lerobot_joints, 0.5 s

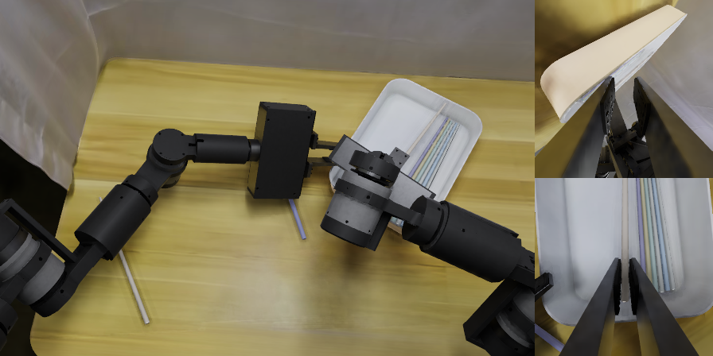R joints 153 -104 20 68 29 -108 -79, 466 -165 53, 35 -24 -90, -56 -83 0, 7. L joints 25 99 144 19 -121 -53 139, 512 -90 63, 19 -93 -32, 70 -10 71, 18. Camera 91 14 857, 42 3 -91, 7 -100 0
{"right_j1.pos": 152.7, "right_j2.pos": -104.2, "right_j3.pos": 20.1, "right_j4.pos": 67.8, "right_j5.pos": 29.2, "right_j6.pos": -108.5, "right_j7.pos": -79.0, "right_grip.pos": 8, "left_j1.pos": 24.8, "left_j2.pos": 98.6, "left_j3.pos": 143.9, "left_j4.pos": 18.7, "left_j5.pos": -121.0, "left_j6.pos": -53.0, "left_j7.pos": 139.3, "left_grip.pos": 21}

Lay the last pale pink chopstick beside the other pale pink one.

{"right_j1.pos": 155.3, "right_j2.pos": -104.7, "right_j3.pos": 22.0, "right_j4.pos": 69.3, "right_j5.pos": 30.5, "right_j6.pos": -111.6, "right_j7.pos": -79.7, "right_grip.pos": 5, "left_j1.pos": 24.9, "left_j2.pos": 98.5, "left_j3.pos": 144.2, "left_j4.pos": 18.8, "left_j5.pos": -120.8, "left_j6.pos": -52.9, "left_j7.pos": 139.5, "left_grip.pos": 21}
